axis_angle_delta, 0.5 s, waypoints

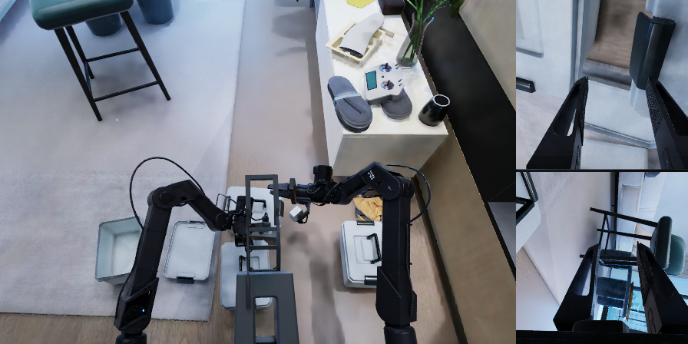R 399 -45 334, 21 96 -17, 4 16 99, 31. L 304 69 187, 23 2 -97, -97 -4 -23, 42. Camera -119 7 1291, 53 0 -85, -3 -100 -2

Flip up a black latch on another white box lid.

right position: 0.0 0.1 0.0; rotation: -0.85 -0.49 -0.18 0.1; gripper: 3.1
left position: -0.5 -0.1 -0.8; rotation: -0.22 0.07 -0.97 0.4; gripper: 4.3
